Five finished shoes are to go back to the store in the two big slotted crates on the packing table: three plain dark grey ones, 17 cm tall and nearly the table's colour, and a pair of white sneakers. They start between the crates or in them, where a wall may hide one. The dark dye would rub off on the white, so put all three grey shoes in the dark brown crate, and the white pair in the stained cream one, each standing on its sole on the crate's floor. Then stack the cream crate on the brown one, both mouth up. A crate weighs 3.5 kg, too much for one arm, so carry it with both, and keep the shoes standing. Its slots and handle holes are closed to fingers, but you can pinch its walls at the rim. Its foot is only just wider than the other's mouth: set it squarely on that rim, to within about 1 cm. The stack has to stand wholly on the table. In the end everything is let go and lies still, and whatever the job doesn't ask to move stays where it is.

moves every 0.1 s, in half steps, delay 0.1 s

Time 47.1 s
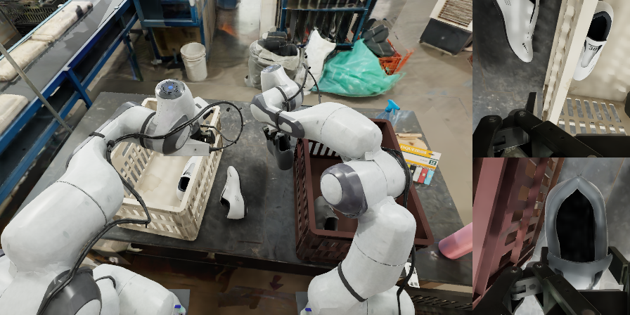C553 R544710430521597489404518479063e571628326 L459678395500596529400500501088e417610264

R478362480495500508490 L568576542497500508500
R478364480495500508490 L564576547497500510500
R484364479495500508490 L561576551499500512500
R488364479495500508490 L559574551499500512500
R490368479495500508490 L559572551499500510500
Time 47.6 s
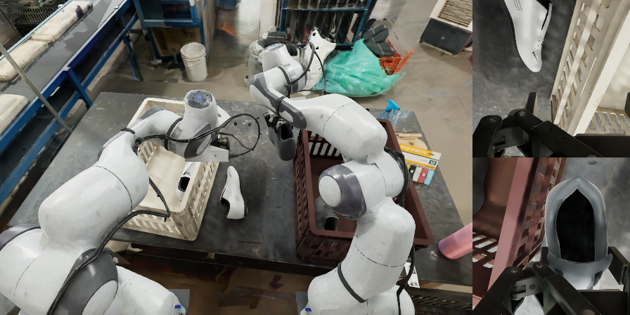C553 R544692430521597488403519482063e570627326 L471690397496597525400496500088e422609273

R508378477495500510490 L556576549499500510500
R524388476495500510490 L556580547499500510500
R536400475495500510490 L554580545499500510500
R552420469495500510490 L552584542499500510500
R563434464495498510490 L550586542499500510500
